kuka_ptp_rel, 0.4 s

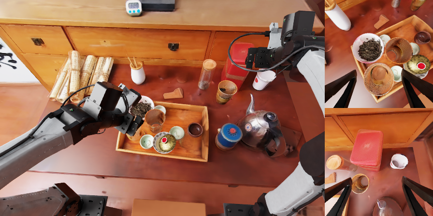R joints -3 106 103 -48 0 0, 493 -332 242, 64 -3 -76, -4 -100 1, 98. L joints -32 72 53 -33 0 0, 288 132 156, 52 -32 -79, -53 -85 0, 88. Camera -17 -1 709, 53 4 -85, 5 -100 -1

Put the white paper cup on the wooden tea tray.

R: PTP_REL {A1 -5.74, A2 6.82, A3 13.85, A4 -7.89, A5 -0.87, A6 -1.07}
R: GRIP(98.2)
L: PTP_REL {A1 4.22, A2 -3.64, A3 0.12, A4 -4.35, A5 -0.60, A6 -0.91}
L: GRIP(88.5)
